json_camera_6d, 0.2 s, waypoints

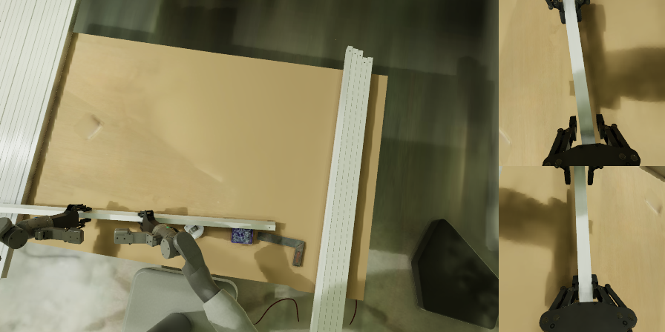R -359 173 1409, -60 -23 76, 8 -97 -23, 18. L -535 160 1405, 53 -12 84, -14 96 23, 31. Camera 1466, 0 -20 -98
{"right": {"position": [-0.359, 0.173, 1.409], "rotation": [-0.794, 0.078, -0.603, 0.077, -0.971, -0.228], "gripper": 0.018}, "left": {"position": [-0.535, 0.160, 1.405], "rotation": [0.837, 0.238, -0.493, -0.140, 0.964, 0.227], "gripper": 0.031}}

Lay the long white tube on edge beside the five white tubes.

{"right": {"position": [-0.359, 0.173, 1.409], "rotation": [-0.795, 0.079, -0.602, 0.077, -0.970, -0.229], "gripper": 0.000}, "left": {"position": [-0.543, 0.164, 1.386], "rotation": [0.838, 0.237, -0.492, -0.140, 0.964, 0.226], "gripper": 0.052}}
